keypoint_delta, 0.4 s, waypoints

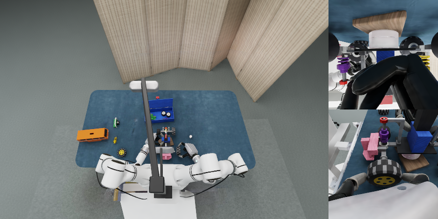R 109 1232 300, -82 57 -2, -1 2 100, 67, tips -4 81 138, -14 139 154, -14 79 81, -30 80 71, -46 83 61. L -22 1209 383, 95 31 3, -3 0 100, 30, tips -1 92 122, 20 122 148, 18 80 81, 34 81 71, 54 79 71. Camera 1288, -1 88 48, 100 1 0

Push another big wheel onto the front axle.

R494506499500501546500499455t500499500i500500500l500500500 L498501500501500473500500532t500500500i500499500r500500500l500500500
